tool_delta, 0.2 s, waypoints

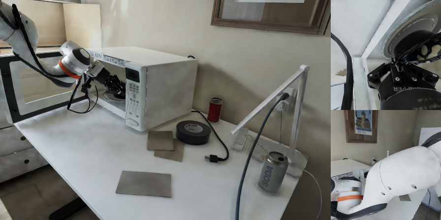R -194 364 1057, 70 67 24, 4 -37 93, 14. Camera 479, 3 39 92, 100 -7 0

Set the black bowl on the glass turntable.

R506501503500501501528
